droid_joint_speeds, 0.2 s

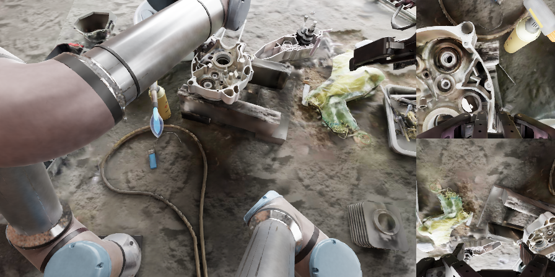R joints 45 -125 109 -94 -69 -41, 381 -340 437, 49 2 -87, -2 100 1, 88. L joints 57 -63 72 -99 -90 -5, 643 25 223, -1 0 -100, 45 89 0, 12. Camera 73 1 744, 42 -1 -91, -1 -100 1

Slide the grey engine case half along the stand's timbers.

[0.00, 0.00, 0.00, 0.00, 0.00, 0.00, 0.00, 0.01, 0.00, 0.00, 0.00, 0.00, 0.01, 1.00]
